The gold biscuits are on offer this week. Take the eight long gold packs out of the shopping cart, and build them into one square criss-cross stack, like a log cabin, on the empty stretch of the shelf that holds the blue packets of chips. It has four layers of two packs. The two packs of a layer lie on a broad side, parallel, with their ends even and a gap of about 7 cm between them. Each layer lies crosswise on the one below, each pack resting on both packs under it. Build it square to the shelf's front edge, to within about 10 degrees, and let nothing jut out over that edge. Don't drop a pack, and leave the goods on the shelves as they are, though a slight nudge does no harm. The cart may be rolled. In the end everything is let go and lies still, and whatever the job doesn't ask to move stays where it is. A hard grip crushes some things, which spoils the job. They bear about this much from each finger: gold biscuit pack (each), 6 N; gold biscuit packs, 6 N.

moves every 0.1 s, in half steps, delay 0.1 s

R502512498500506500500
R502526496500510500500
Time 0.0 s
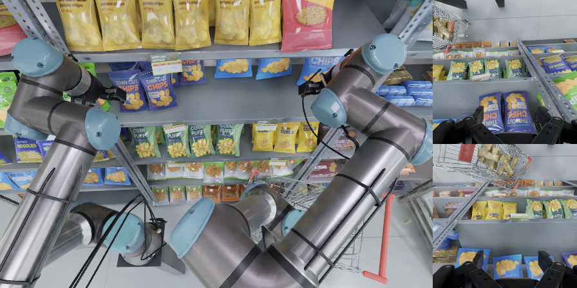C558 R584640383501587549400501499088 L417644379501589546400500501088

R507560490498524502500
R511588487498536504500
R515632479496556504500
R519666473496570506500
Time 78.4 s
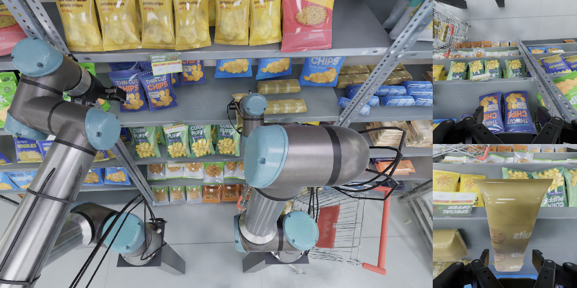C558 R534708430498576564400499497072 L417644379501589546400500501088

hold
hold
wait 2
R502502500
R502504500
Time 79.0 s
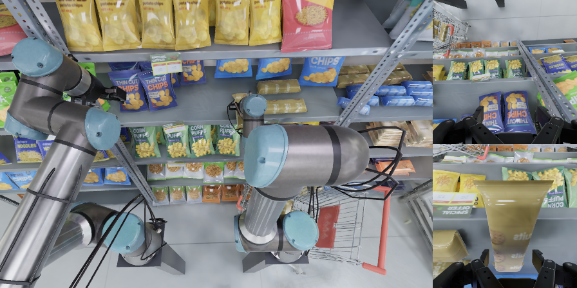C558 R534708430498576564400499497072 L417644379501589546400500501088

R502506500
R502508500
R502506500500500498493
R500504500500500498493
R500502500500500500487
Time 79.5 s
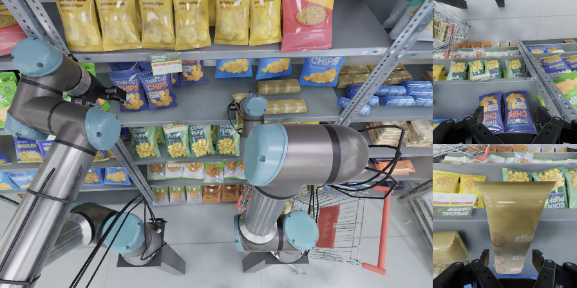C558 R535709430498577564400500497072 L417644379501589546400500501088

R500500500500500500487
R498500500500500500490
R498500500500500500493
hold
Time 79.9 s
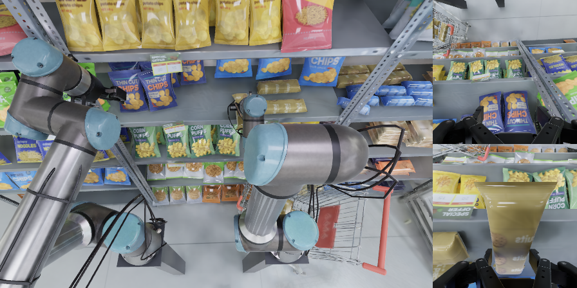C558 R535709430498577564400500497059 L417644379501589546400500501088

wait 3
R500502502
R500506502
R502506500
R502506500
R502506498
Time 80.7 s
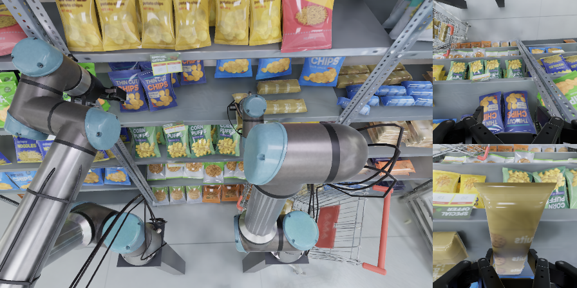C558 R535709430498576564400500497059 L417644379501589546400500501088

R500506498
R500504498
R500504498
R500504498
R500504498
R500496498
R500490500
R500488500
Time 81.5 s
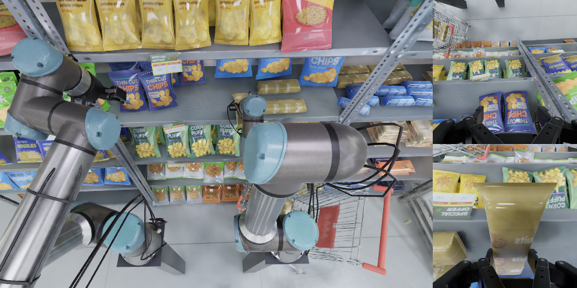C558 R535710430498576564400500497059 L417644379501589546400500501088

R500486500
R500486500
R500490500
R500494500
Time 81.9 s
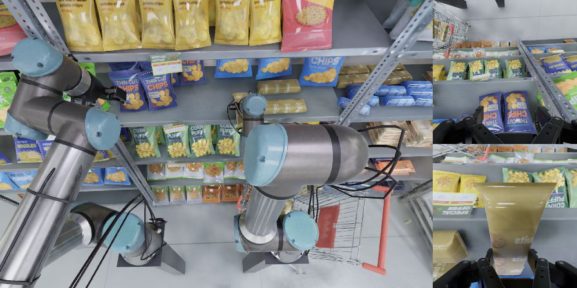C558 R535708430498577564400500497059 L417644379501589546400500501088

R500496500
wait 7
R500494500
R500490500
R512474501
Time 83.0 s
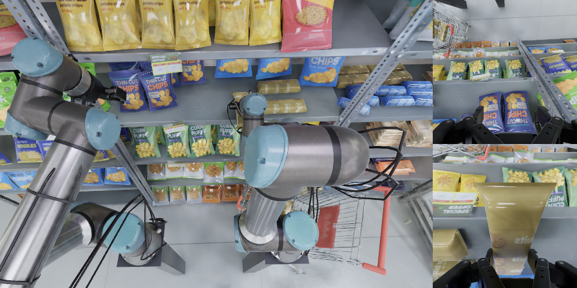C558 R535708430498577564400500497059 L417644379501589546400500501088

R522460503
R554442511
R581432516
R625432530
